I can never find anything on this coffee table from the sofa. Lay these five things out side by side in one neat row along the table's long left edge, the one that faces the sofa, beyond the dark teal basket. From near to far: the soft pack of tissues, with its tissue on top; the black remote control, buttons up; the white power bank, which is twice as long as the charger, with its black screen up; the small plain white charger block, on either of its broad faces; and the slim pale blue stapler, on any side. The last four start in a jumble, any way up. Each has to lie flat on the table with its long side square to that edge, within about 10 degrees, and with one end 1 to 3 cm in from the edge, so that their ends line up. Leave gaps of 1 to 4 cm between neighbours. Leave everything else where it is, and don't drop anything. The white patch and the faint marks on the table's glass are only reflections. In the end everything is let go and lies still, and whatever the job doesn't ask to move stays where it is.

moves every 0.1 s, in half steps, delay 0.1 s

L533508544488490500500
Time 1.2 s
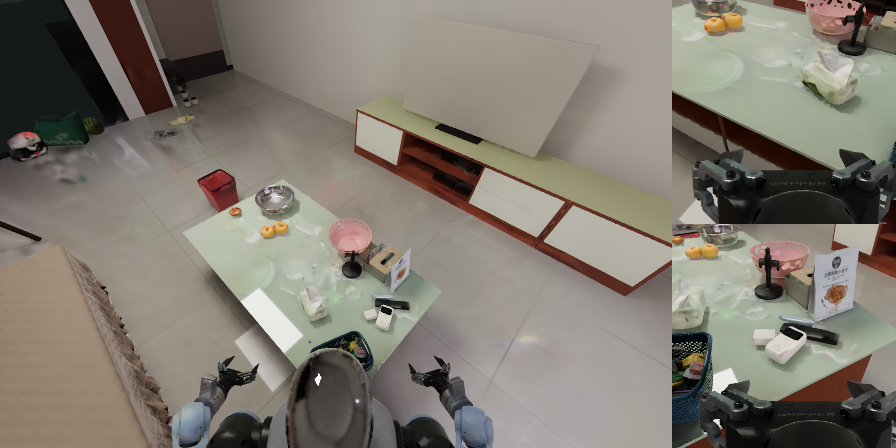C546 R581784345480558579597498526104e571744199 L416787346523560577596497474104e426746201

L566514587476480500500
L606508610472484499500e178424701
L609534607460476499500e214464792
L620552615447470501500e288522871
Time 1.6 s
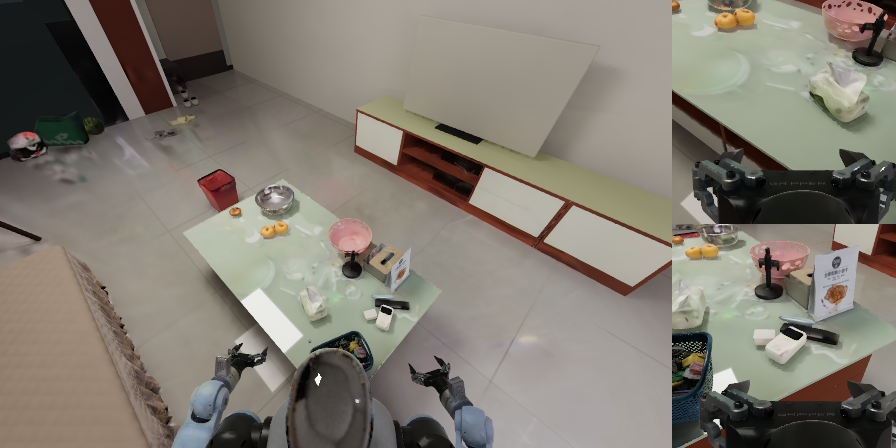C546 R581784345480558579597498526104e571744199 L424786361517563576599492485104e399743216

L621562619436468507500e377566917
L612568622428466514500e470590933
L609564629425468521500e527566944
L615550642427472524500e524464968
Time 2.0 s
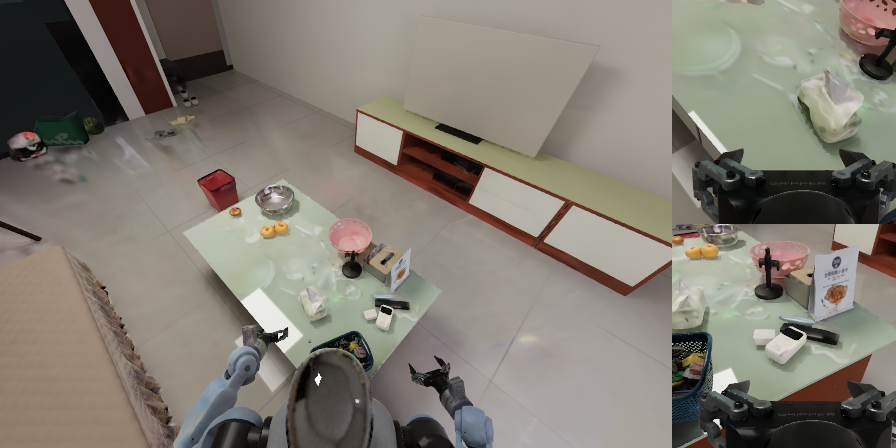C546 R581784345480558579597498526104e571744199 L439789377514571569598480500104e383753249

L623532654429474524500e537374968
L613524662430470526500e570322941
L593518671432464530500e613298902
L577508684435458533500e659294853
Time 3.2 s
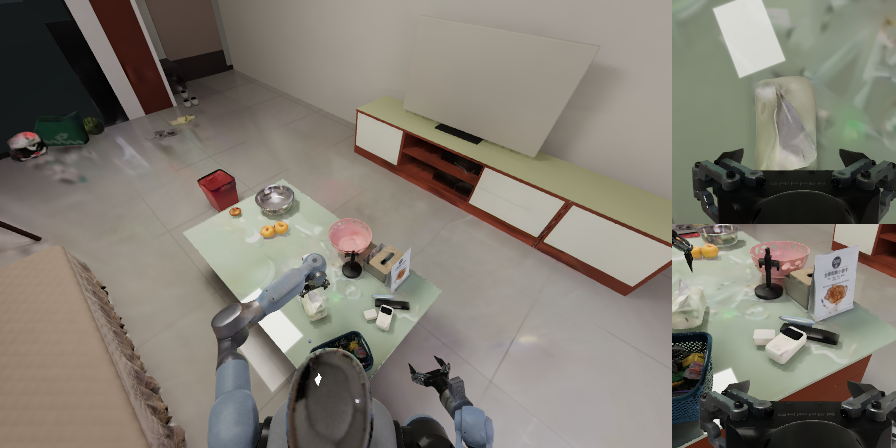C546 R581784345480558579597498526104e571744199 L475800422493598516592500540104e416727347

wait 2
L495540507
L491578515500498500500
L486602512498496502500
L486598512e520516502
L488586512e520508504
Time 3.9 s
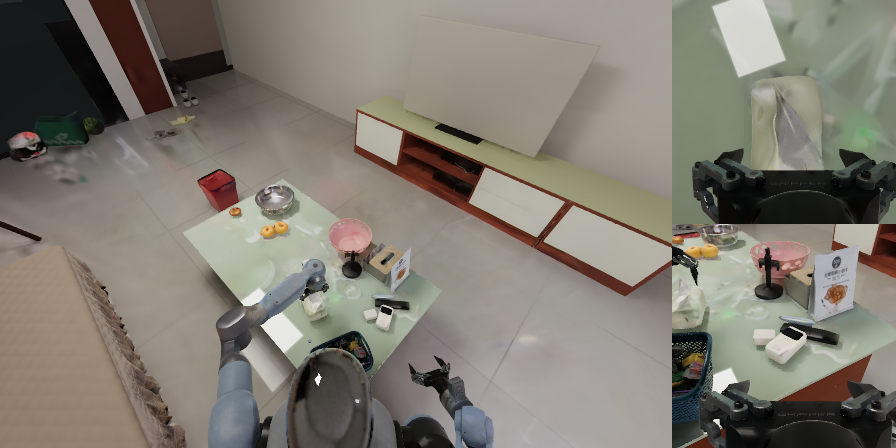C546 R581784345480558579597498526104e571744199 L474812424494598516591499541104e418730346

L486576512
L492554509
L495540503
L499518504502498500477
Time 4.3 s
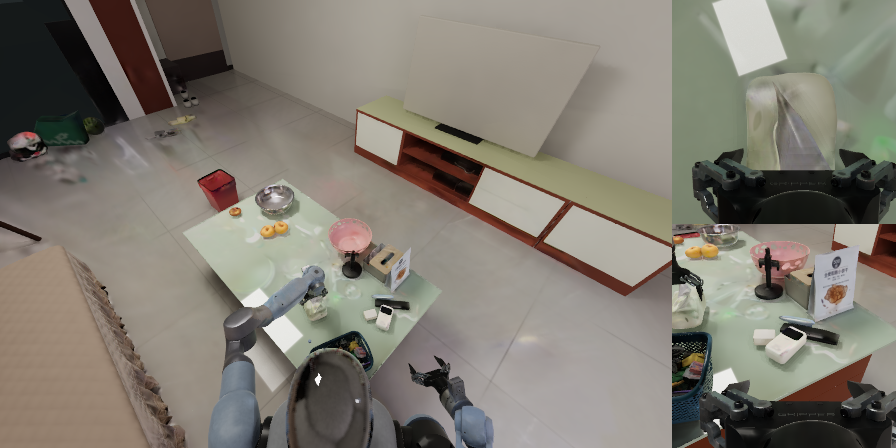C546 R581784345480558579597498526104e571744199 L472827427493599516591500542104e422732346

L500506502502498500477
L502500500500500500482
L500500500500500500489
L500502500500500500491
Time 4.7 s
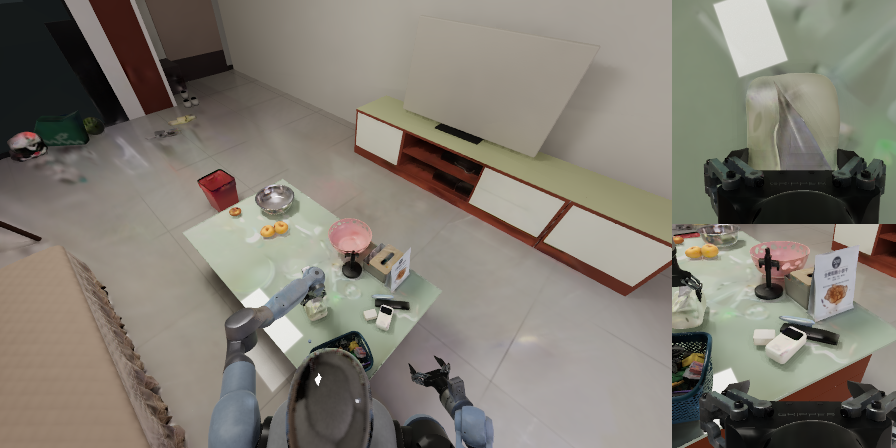C546 R581784345480558579597498526104e571744199 L472829427493598516591500542090e422733346

L500502500500500500492
L500502500500500500492
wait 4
L500460498
L500418498500502500490
L497420469502532498490
L495450434502562498490
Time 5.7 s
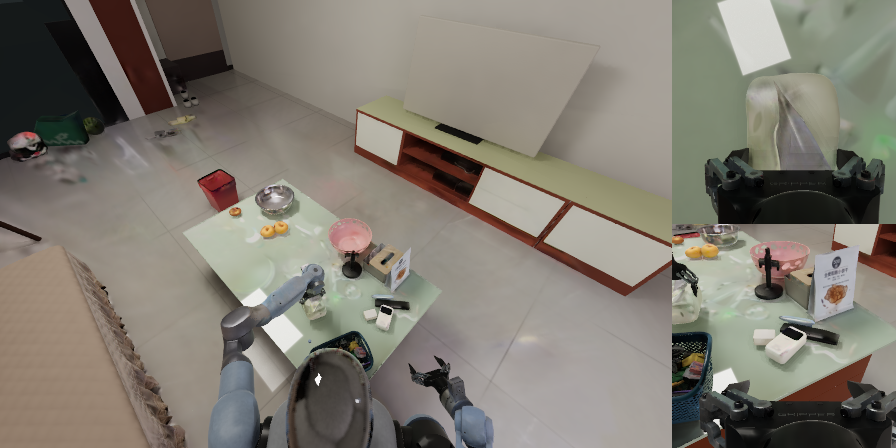C546 R581784345480558579597498526104e571744199 L471821425493599516592500539089e418730345

L485486402500576500490
L492496395500580500490e399456460
L488498394500580500490e412396480
L484494396502582500490
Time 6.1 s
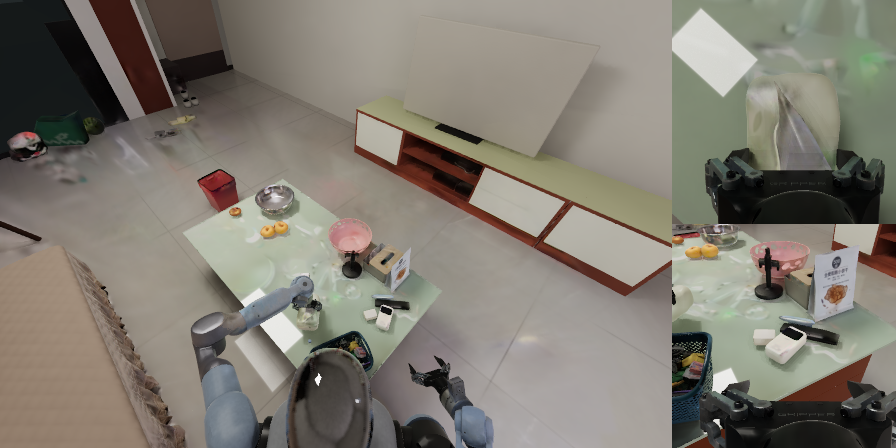C546 R581784345480558579597498526104e571744199 L468818409501599517600499495089e400725339

L474492398501580504490
L468496393501580506490e484350501
L473528422501558504490
L479560447500534502490
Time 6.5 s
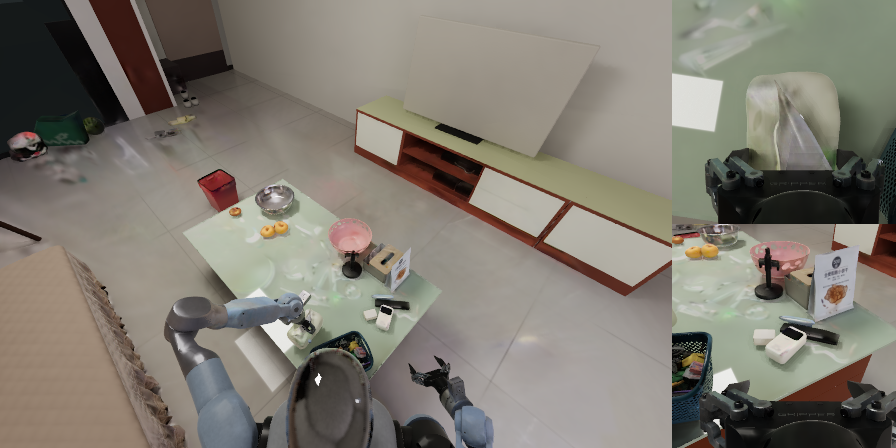C546 R581784345480558579597498526104e571744199 L466819387512598514578500437089e392696339

L490560474498514502490
L496542489e531492522
L503516507e527480521
L495502505
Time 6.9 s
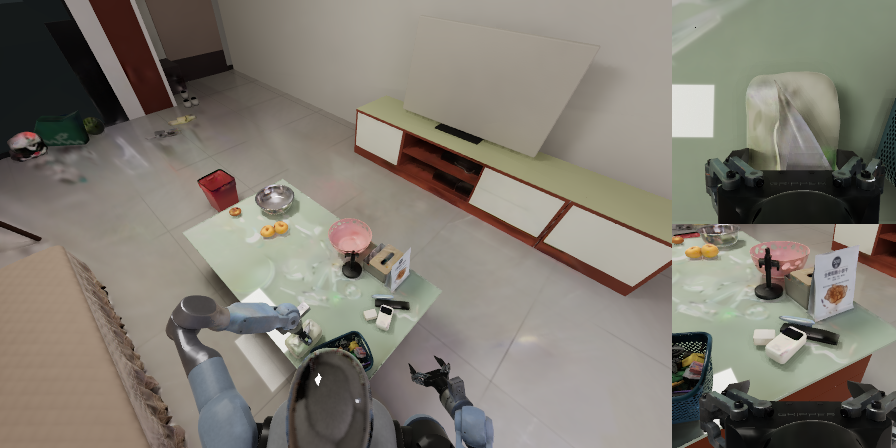C546 R581784345480558579597498526104e571744199 L464829382513598512571499430089e394695341

L495498503502500500516
L498498502500500500516
L500498502500500500512
L499498504
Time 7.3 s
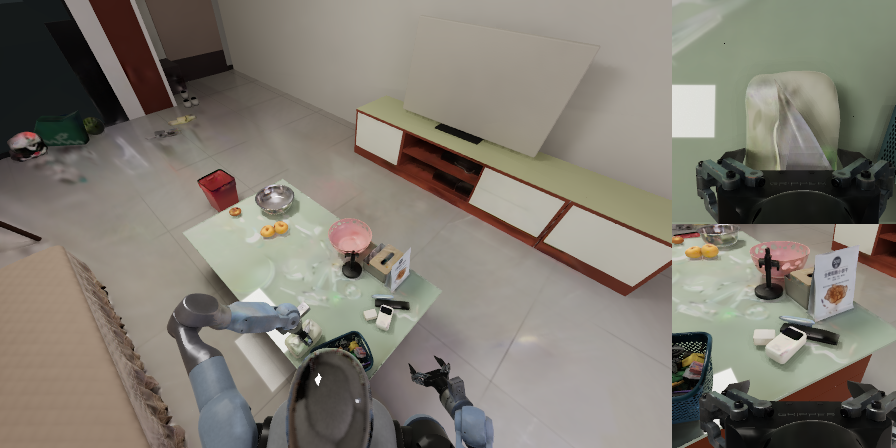C546 R581784345480558579597498526104e571744199 L464829382512598512571500430101e395694341

hold
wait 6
L500456500
L500412500
L518388511505504497500
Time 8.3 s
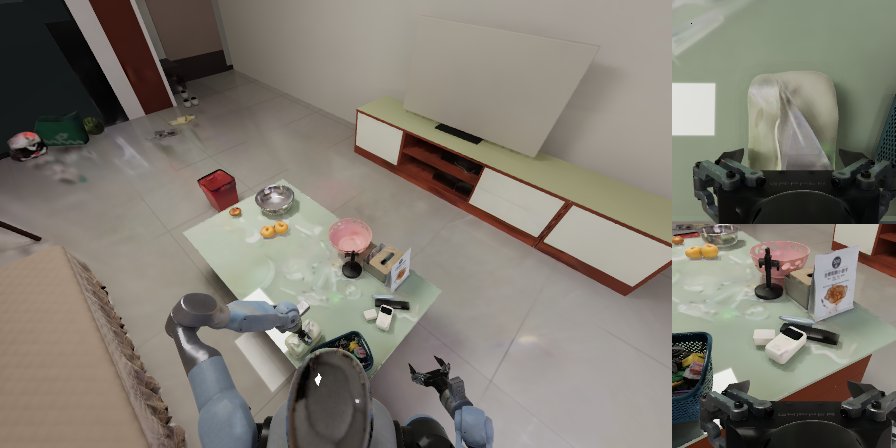C546 R581784345480558579597498526104e571744199 L463827382512599511571499430103e394693341

L536390515505508493500e495426485
L569420524509514483461e514444500
L591446538514520480461
L603486539514524478469
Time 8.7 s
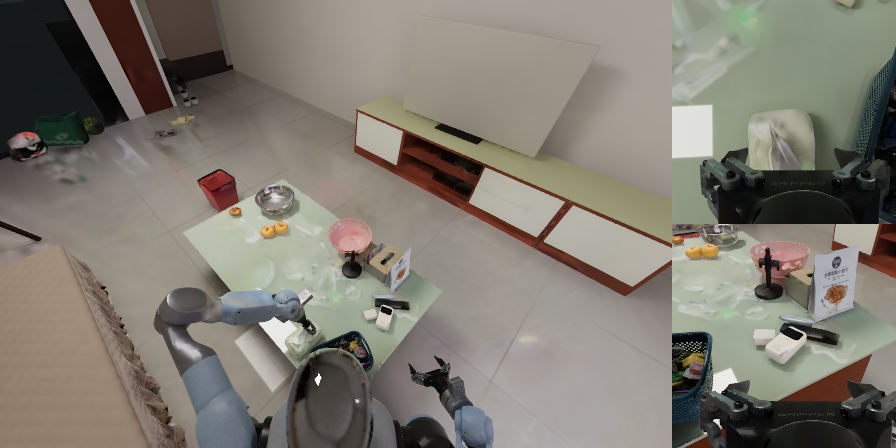C546 R581784345480558579597498526104e571744199 L473805386521597515566498425085e394680339

L614506547515524474488
L614522543513524474500e552532540
L614524545515522474500e554540538
L608524546514522476500
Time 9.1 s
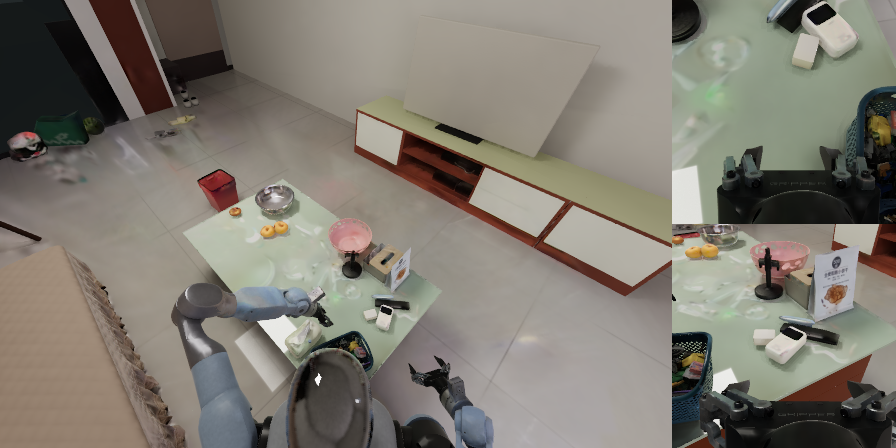C546 R581784345480558579597498526104e571744199 L497806395542589520550496414065e402685345

L608526544512522476500
L611522548514522476500
L611524548514522476500e553586522
L590550540512518480500e550600513
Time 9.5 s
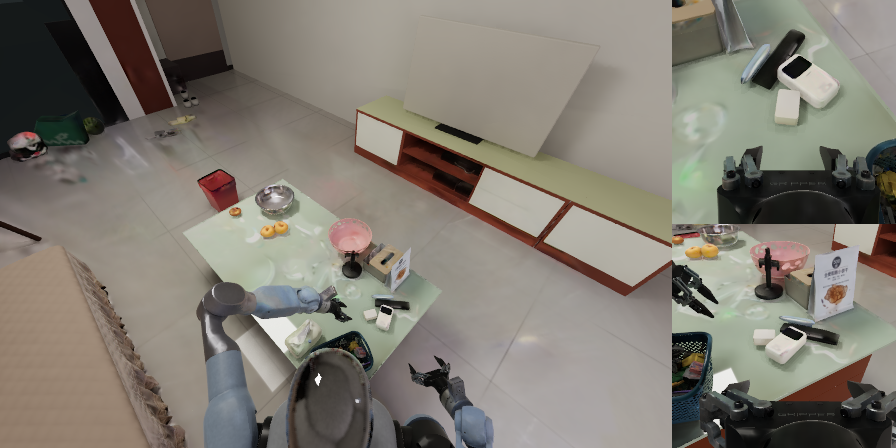C546 R581784345480558579597498526104e571744199 L520809403560578520533498406065e413695351

L569576533507512483500
L532558516503506492500
L505524509
L495502507
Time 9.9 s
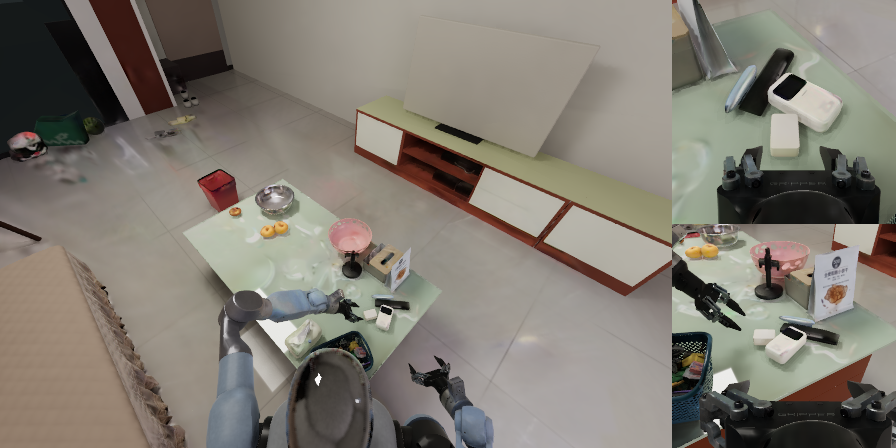C546 R581784345480558579597498526104e571744199 L532819408568571518525500403065e422710353

hold
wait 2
L523526506
L548550515
L561560513
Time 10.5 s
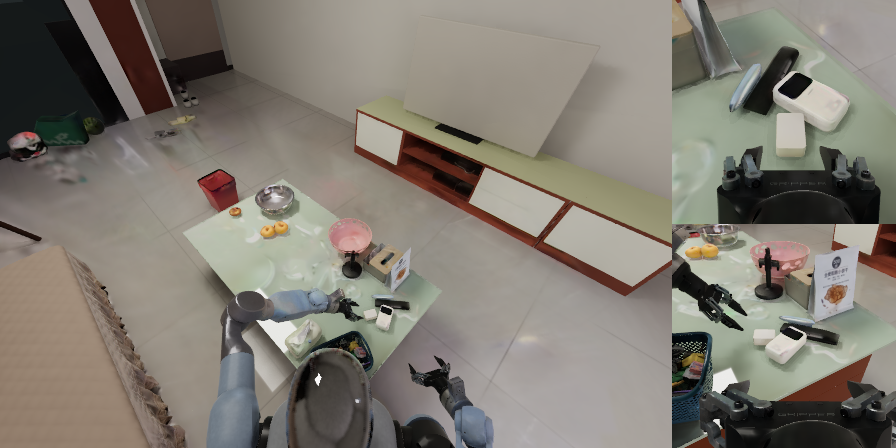C546 R581784345480558579597498526104e571744199 L534823410568571518526500403065e425713353

L554558518e559572490
L542548518e545564486
L536538513
L519520509500498500460
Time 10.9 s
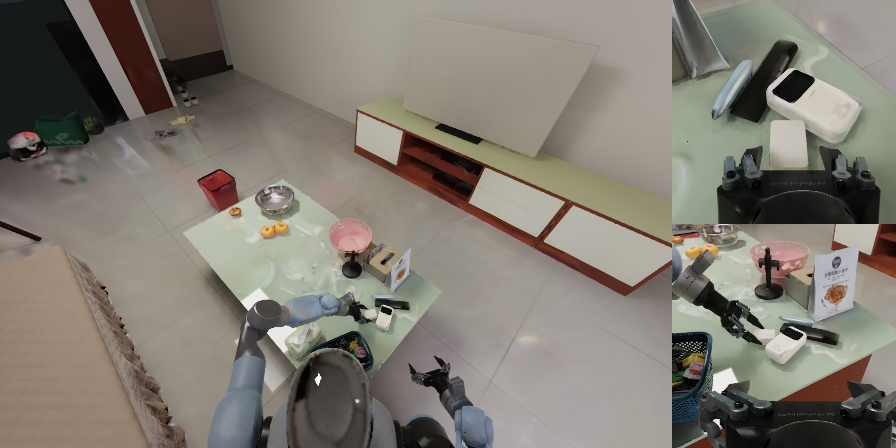C546 R581784345480558579597498526104e571744199 L544832411568571518525500403065e436724353

L505506505500498500460
L499498504500500500460
L502498502500500500461
L502498502500500500461
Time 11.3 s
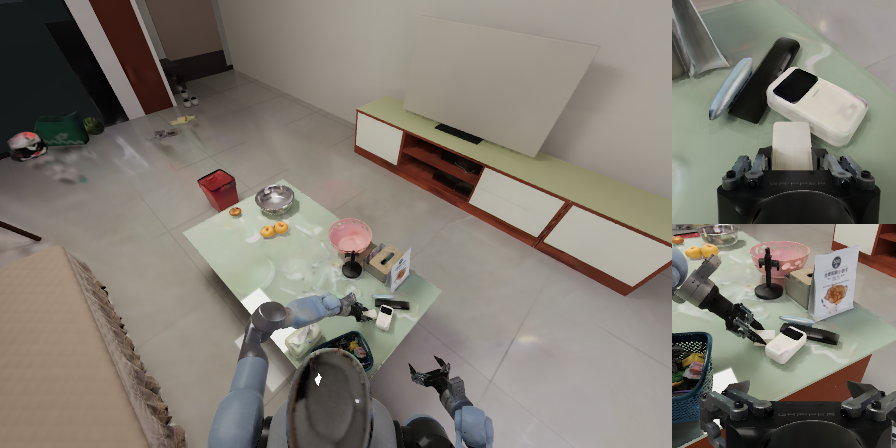C546 R581784345480558579597498526104e572744199 L546835412568571518526500403040e439726352

L502498500500500500461
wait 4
R488520545482512501492 L500454500
R476540591463522502492 L500410500
R452552611453520502494e855380740 L475388506502496498490
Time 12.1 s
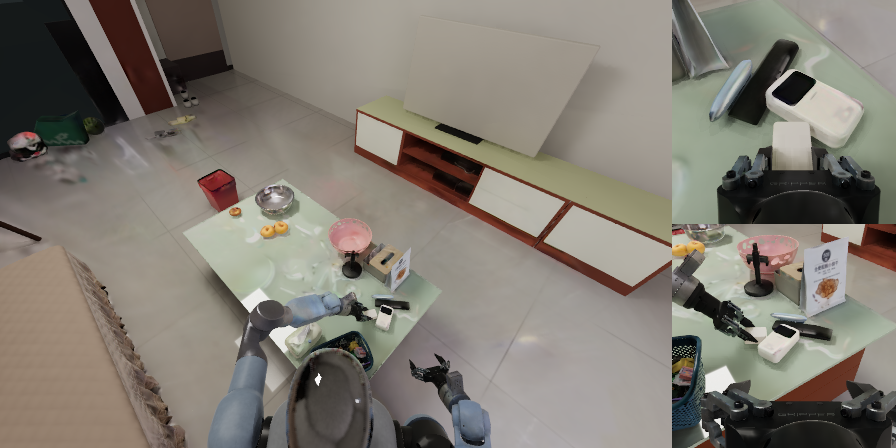C546 R582785351484561578598501519100e583742204 L545830412568571518526500403040e436724352

R453580614439528501500e811398830 L447398503500494498490e402456493
R460600621425534497500e732448887 L407438498498490500490e383482475
R476610622414536491500e648476912 L390462501499488496490
R502610624407538484500e573484911 L377484496500488498490
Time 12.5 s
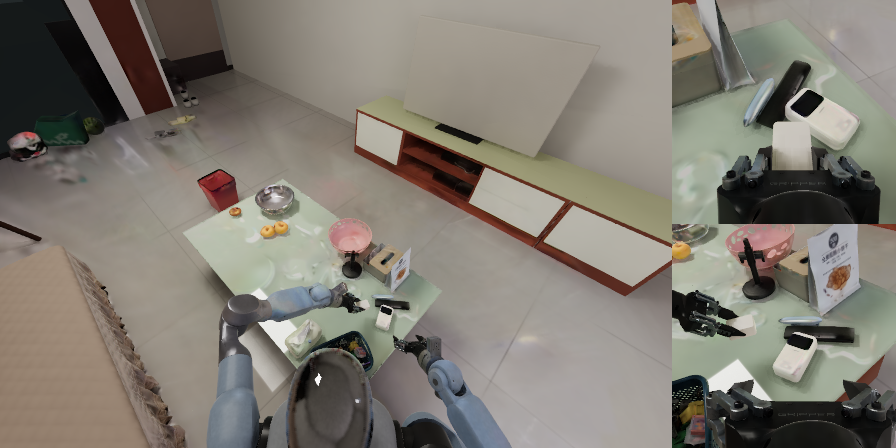C546 R568790371482571569598516508096e619737237 L532814414567571522531500405040e418715351

R521604632405540477500e512480900 L372486500500486500490
R527592647403542477500e460474895 L372488498500486500490e402498444
R521578666403542477500e416456889 L372488500500486500490e405504438
R511560681406540479500e381422881 L374490498498486498490
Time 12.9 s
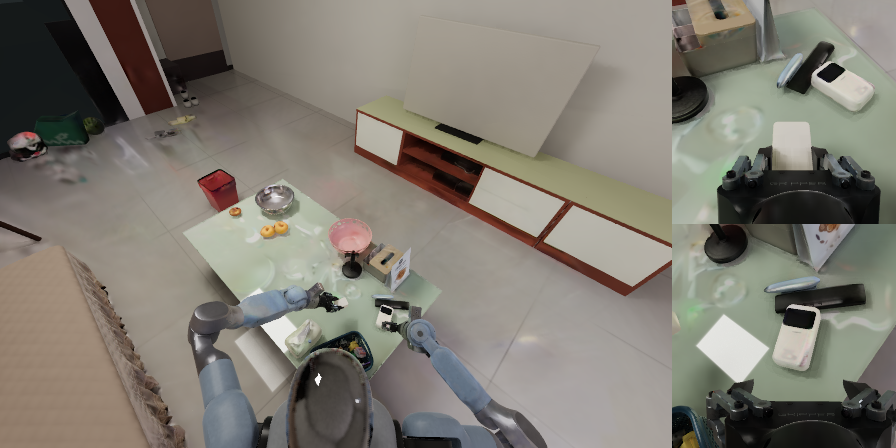C546 R563806386488590542597519486096e622742280 L505811415564571530541501409040e398712341

R501542691414538481500e353354870 L376488498498486498490
R515508653440528481500e385350770 L374488502498486500490
R542482609467522480500e425368671 L372488502500486500490e435498432
R554468573491514482500e467408582 L369488503500486500490e438502428
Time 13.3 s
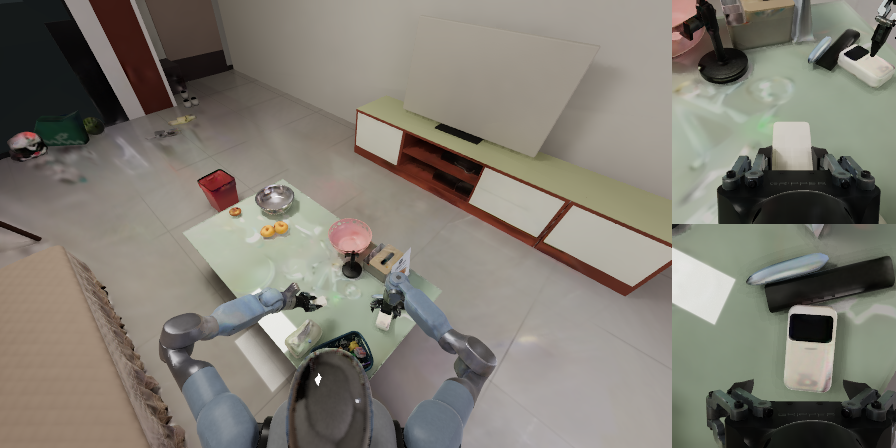C546 R557817406495600503595506468096e607732324 L480808416561571535550501413040e383710329

R534488526499506492500 L370490501498486498490
R507506497 L371490504500486500490
L367490505500484500490
Re505474507 L367488505500484500490e465498437
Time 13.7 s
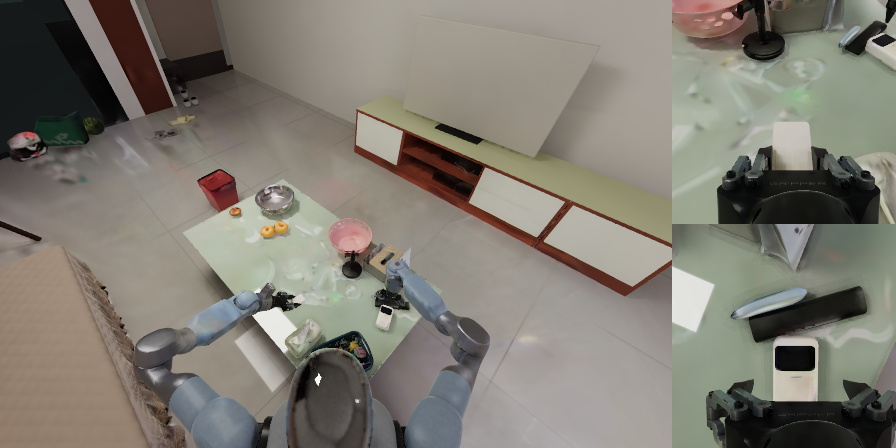C546 R563814412501600501593500464096e603722333 L454806416558571541558500418040e373709316

Re505468509 L365490504500486500490e468502439
R508496503 L367496505500484500490
R500500500 L367500507500484500490
L382524503500486500490
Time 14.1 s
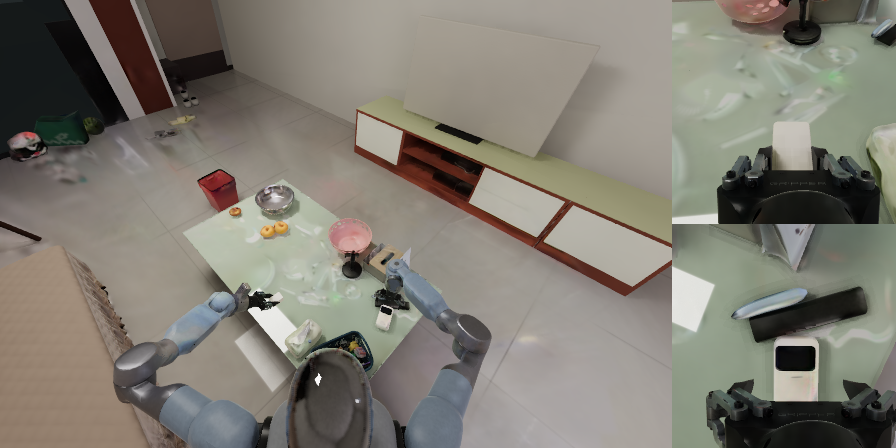C546 R563814412501600501593500464096e604719334 L431804417554570546565500424040e367708307

L391548505500488500490
Re503478507 L431584498498492502490e509542506
Re503478507 L460604497498494502490e519556518
R504498501 L491610494
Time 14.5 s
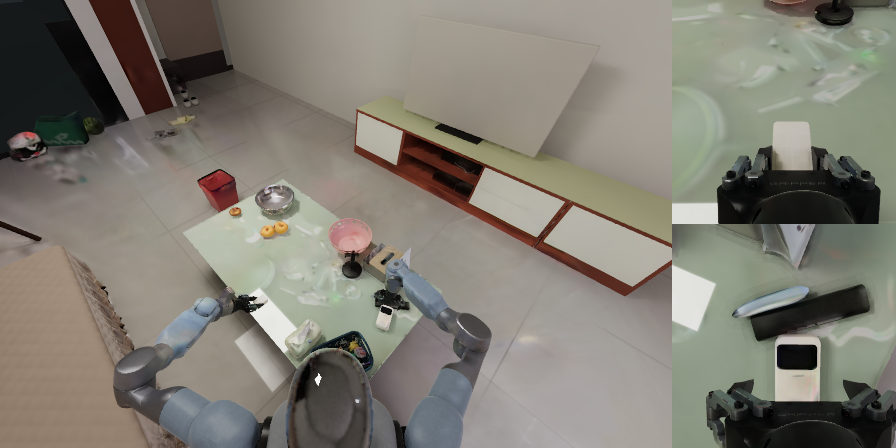C546 R562814412500600501593500464096e604718334 L412814419550570551570501429040e367712305

L489608494
L491584494
L491562494
L490528498
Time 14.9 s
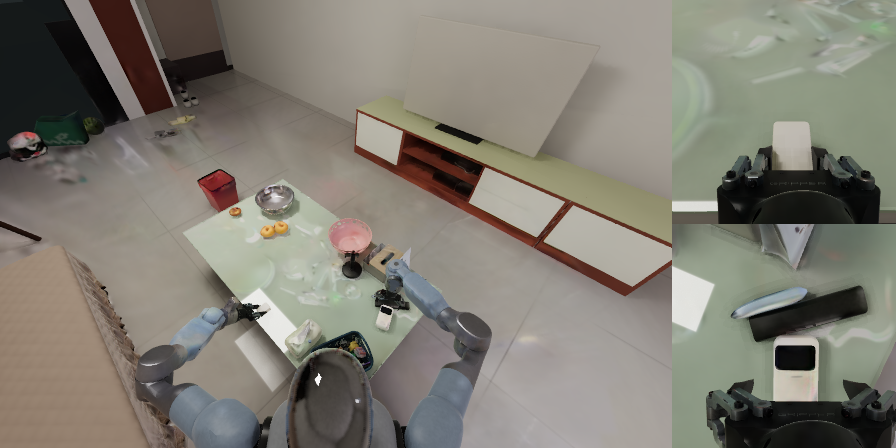C546 R563814412501600501593500464096e604717334 L411832418550570551571501429040e372721310

L495512495
L497504495498500500515
L497502495498500500515
L496502497500500500514
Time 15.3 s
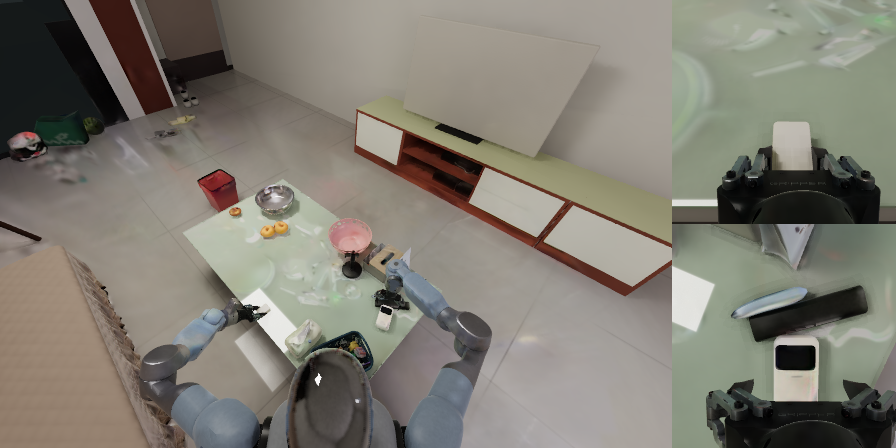C546 R563814412501600501593500464096e604716335 L411834418550571550571501429041e373723311

L498502498500500500505e499508494
L496504497
L496502497
hold
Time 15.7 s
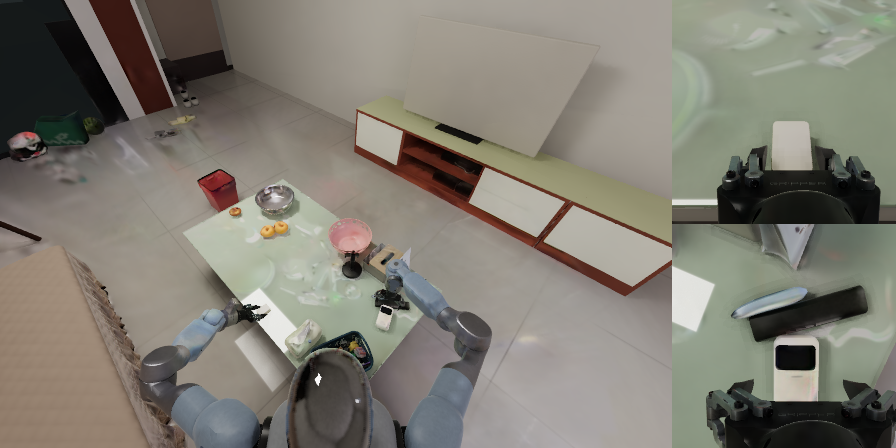C546 R563814412501600501593500464096e604716335 L411834418550571550571500429054e373724311

hold
hold
hold
hold
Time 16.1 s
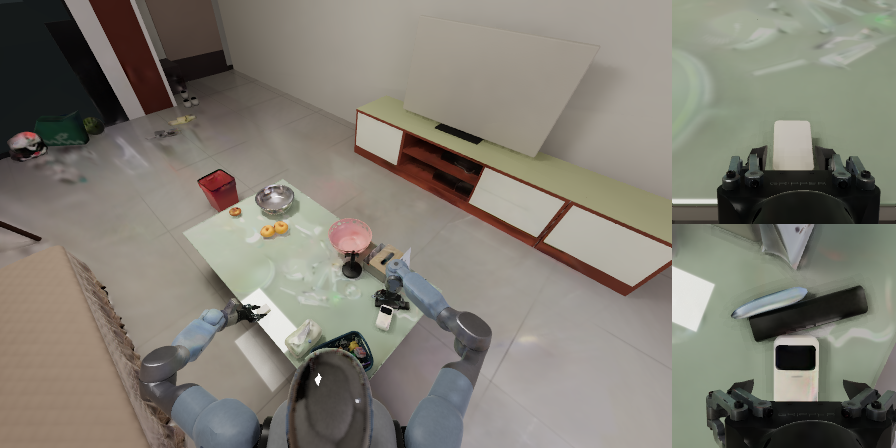C546 R563814412501600501593500464096e604716335 L410834418550571550571500429054e373724310

hold
R500536500 L500474500
R500570498 L500448500
R502590490 L503418507
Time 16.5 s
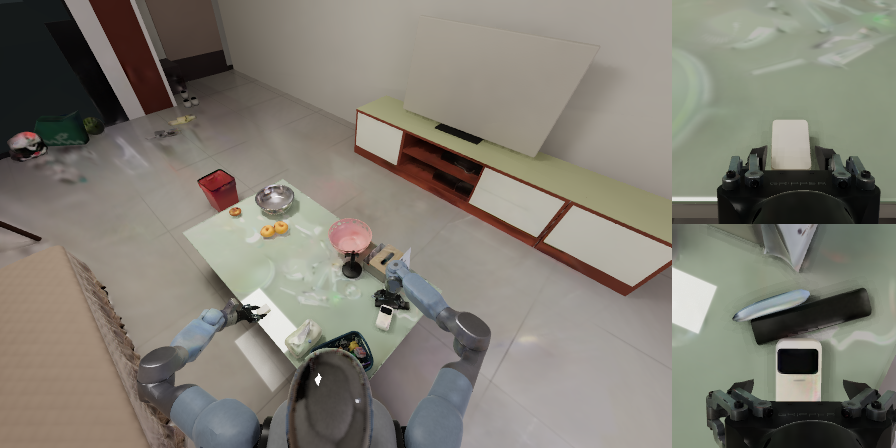C546 R562817413500600502593501464096e603718335 L410832417550571550571500429054e372722309

R503584492 L507406505
R503568496 L507400505
R505556497 L507402505
R502530498500500500460 L509438504e488488478
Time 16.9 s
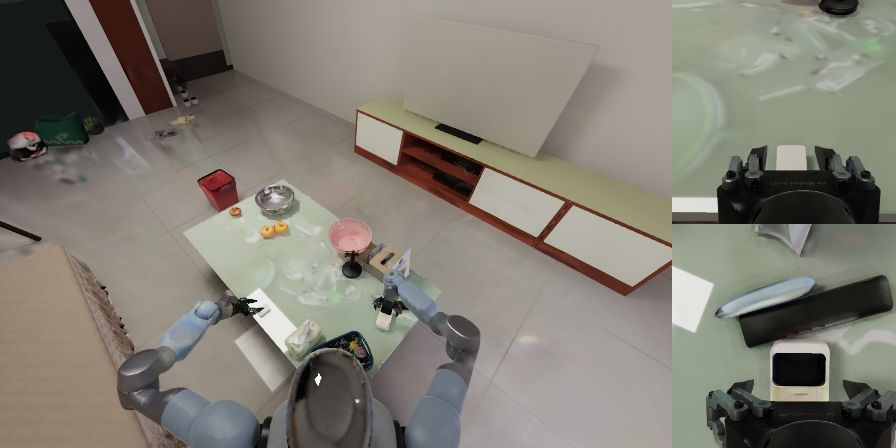C546 R562831412500600501593500464096e600724335 L409817417549571550571500430054e367714304

R502512498500500500460 L508474503e496504489
R502502500500500500460 L507500497
R502502498498500500460
R500502498498500500460
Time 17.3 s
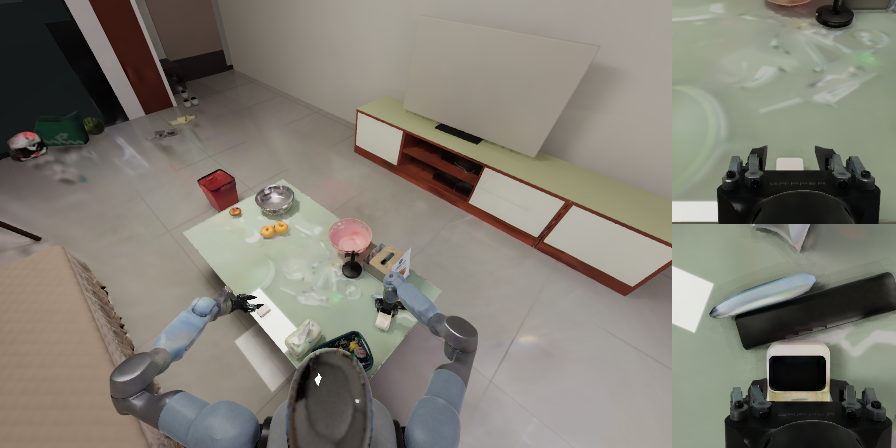C546 R562835412500600501593501464064e598725335 L410809418550571550571500429054e366713301

R500502498500500498460
R500502498500500498460
hold
hold
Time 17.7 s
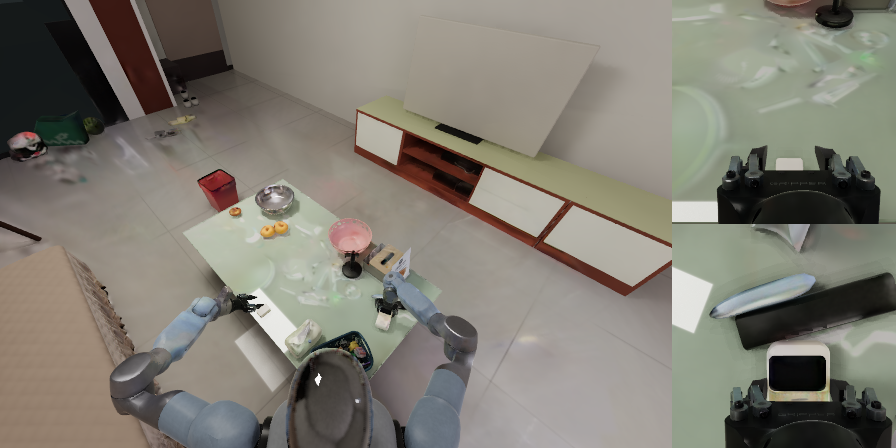C546 R562835412500600501593500464064e598725335 L410809418550571550571500429054e366712301

hold
hold
R500458500 L549482488509496504540
R500416500 L598462477517494507540
R481384515506502503490 L643450459520498504530
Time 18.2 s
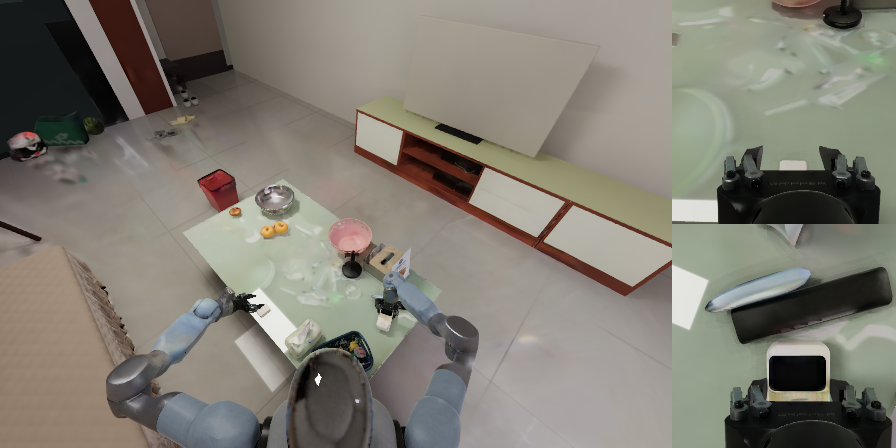C546 R563834410501600499593498464064e599725335 L411808419546570554573505432064e365712299

R462380518509502506490 L647448459522496504512
R430400514515502509490 L642450458522496504500
R410414516518506511490 L644450457520498504500e503528494
R384434512520506514490e496510499 L639450460519496505500e511542506
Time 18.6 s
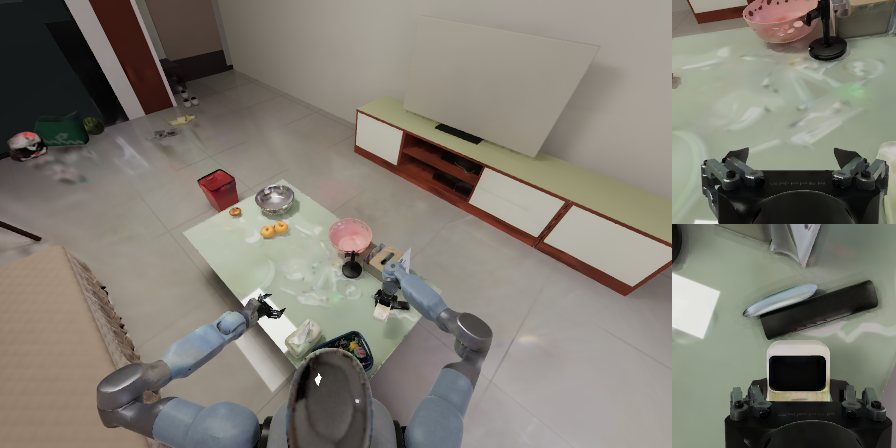C546 R555812412499600505592504460064e604717334 L439797412538562568576521438094e363711294

R378444515522506514490e487522504 L642450458522496504500
R370452511520506514490 L642450458522496504500
R372452512520508514490 L638454457520496504500
R374450514522508514490 L640454458519496505500
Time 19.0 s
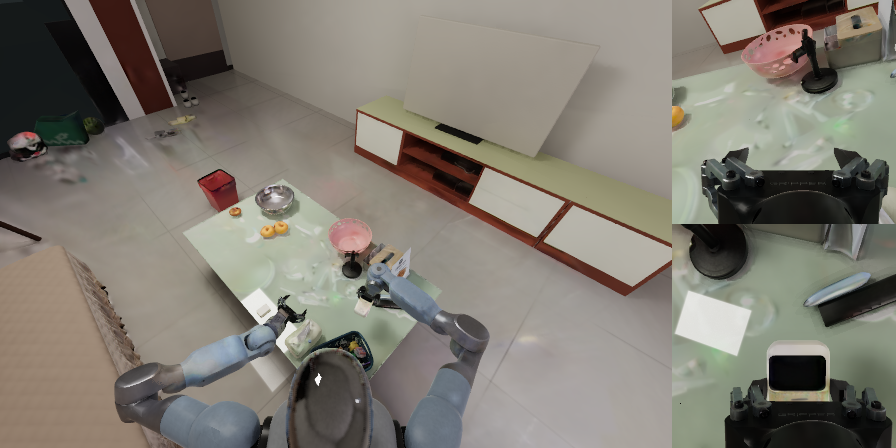C546 R533802414491598519588516456064e601720335 L463787406531552580578535448094e368721299

R376450512522506514490e463534512 L636456457519496505500e573600558
R374450512522506514490e457538515 L588474471510500502500e549564533
R372450510522508516490 L535496486
R374450510522508516490
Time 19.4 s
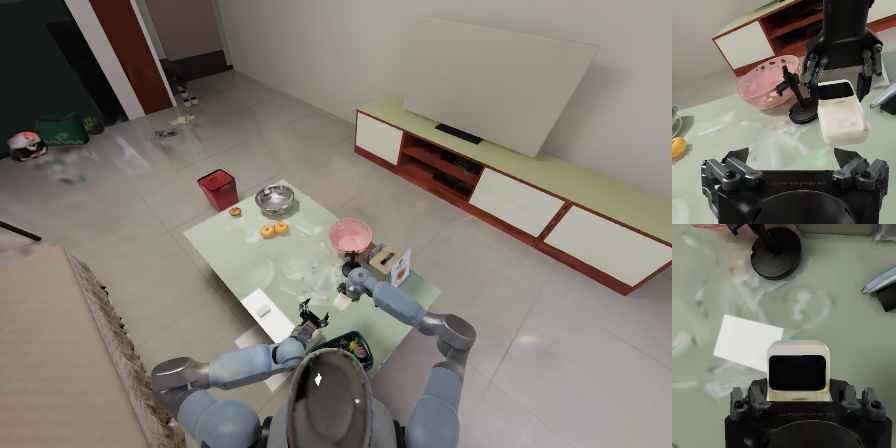C546 R509794417485593534583530453064e594725338 L484780399527544585578542453094e378735308

R376450510522508514490
R424466507515504509490 Le498488510
R471482503505500505490 Le498488510
R503492507
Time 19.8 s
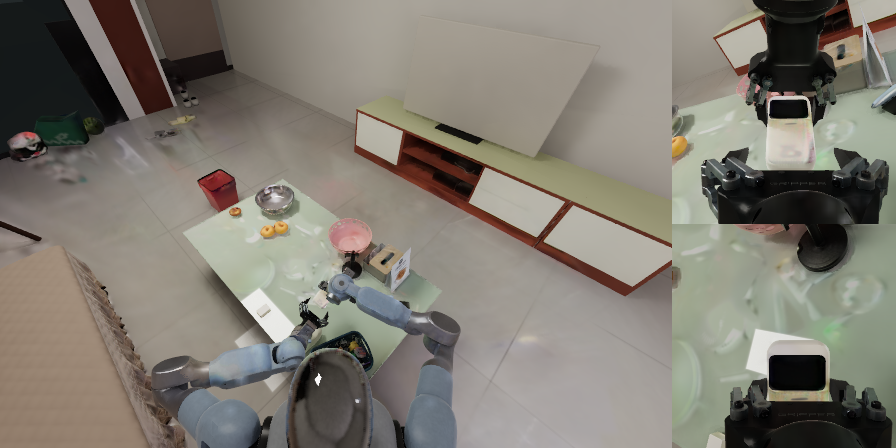C546 R490788418480588544579541454064e585727342 L484780400527544585578542454094e378734309

R499490508
R497490506
R497490506
R497490506
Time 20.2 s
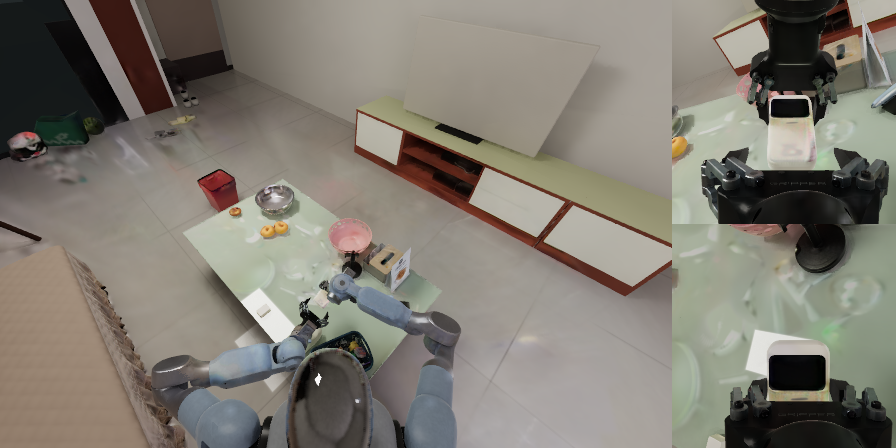C546 R491788418480587544578541453064e585728342 L484780400527544585578542453094e378734310

R499492504
R500496502
hold
hold
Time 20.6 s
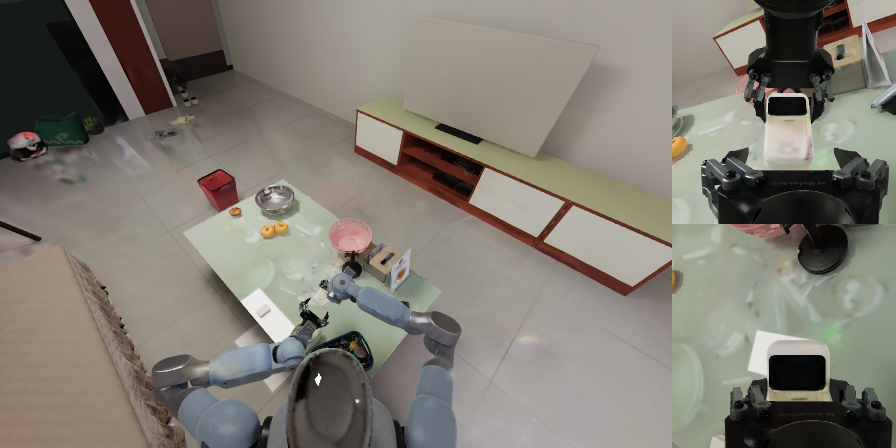C546 R491787419480587545578542454064e586727342 L484780400527544585578542453094e378734310

hold
L509516532502500498500
L519534566
L519540575502502500500
L516532568
L507518538500500502460
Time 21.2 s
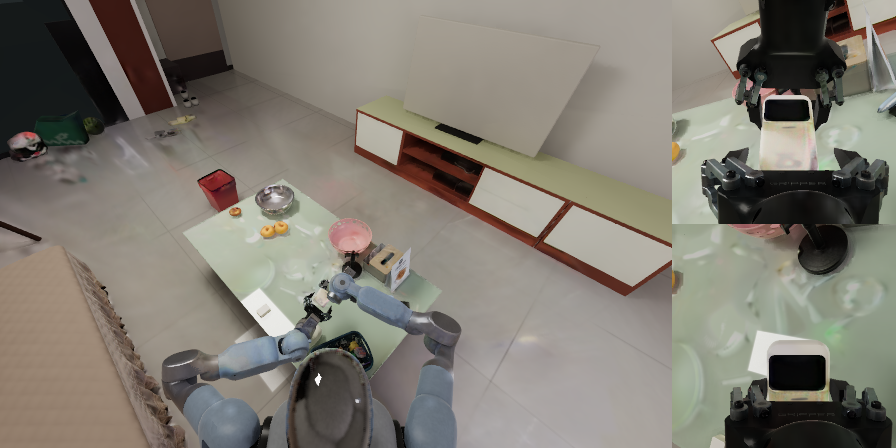C546 R491787419480587545578542454064e586727342 L487785409528543586578542453094e382736314

L502506513500500502460
L500500500500500500460
L502500500500500500460
L502500500500500500460
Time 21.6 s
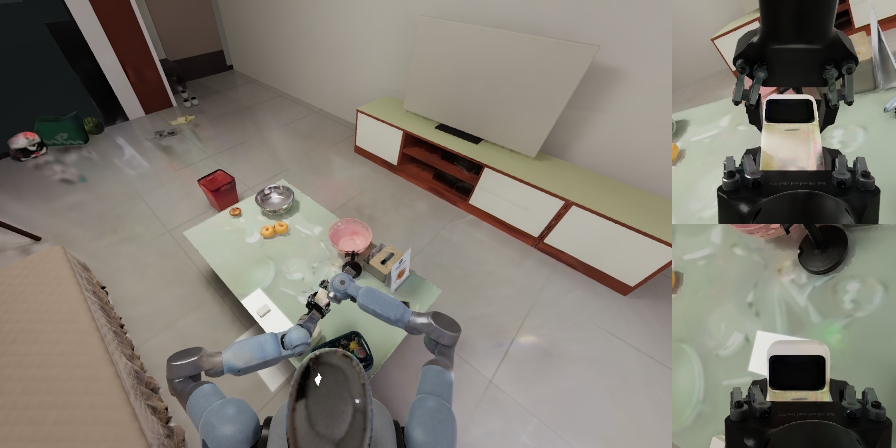C546 R491787419480587545578542454064e586727342 L488788414528543586578542453065e384737317

L502500500500500500460
L500500500500500500460
hold
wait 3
R498500500500500500526
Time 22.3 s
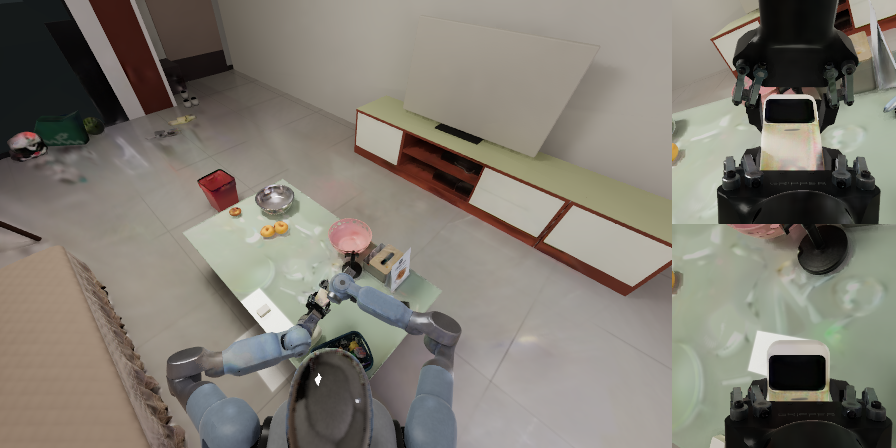C546 R491787419480587545578542454064e586727342 L488788414528543586578542453065e384737317

R498500500500500500526
R498500500500500500523
R500500500500500498508 L502494500
L502494500
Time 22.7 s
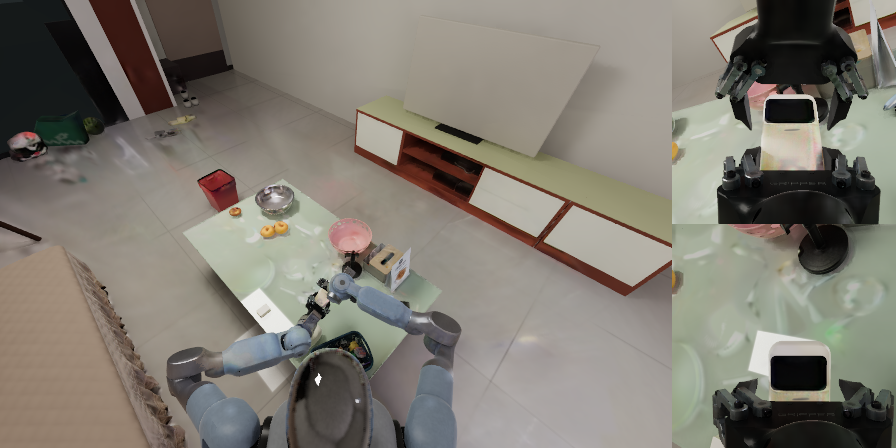C546 R490787419480587545578542454089e585727342 L488788414528544585578542453065e384737316

L502494500
R504504501 L502496502
R502502500
R518460479500496500500 L473500483496502497490
